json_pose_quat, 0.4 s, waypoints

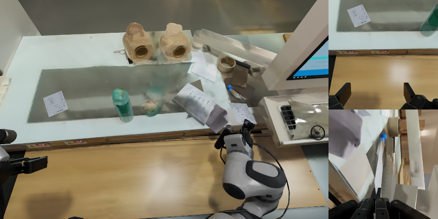R 488 -366 186, 80 -52 -30, 25 -17 95, 2. L 342 410 369, 44 0 -90, -1 -100 0, 88. Camera 174 53 893, 50 -7 -86, -10 -99 3
{"right": {"position": [0.488, -0.366, 0.186], "rotation": [0.520, 0.711, 0.380, 0.282], "gripper": 0.002}, "left": {"position": [0.342, 0.410, 0.369], "rotation": [0.001, 0.975, -0.007, 0.224], "gripper": 0.088}}

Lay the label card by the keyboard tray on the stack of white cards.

{"right": {"position": [0.481, -0.348, 0.197], "rotation": [0.508, 0.724, 0.383, 0.267], "gripper": 0.000}}
